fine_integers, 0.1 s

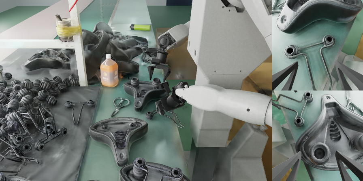R 263 -193 97, 20 46 -87, 91 -41 -1, 75. L 238 16 44, 27 -57 -78, -87 -50 7, 83. Camera 376 971 682, 0 -87 -49, -100 0 0
26273,-19277,9744,-23425,-15101,-6150,7547,23757,1576,4410,23029,-13000,7611,8335

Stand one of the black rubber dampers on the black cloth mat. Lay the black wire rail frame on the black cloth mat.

26353,-19126,8813,-23460,-14964,-6306,7690,23672,1388,2868,23026,-12891,7618,8320
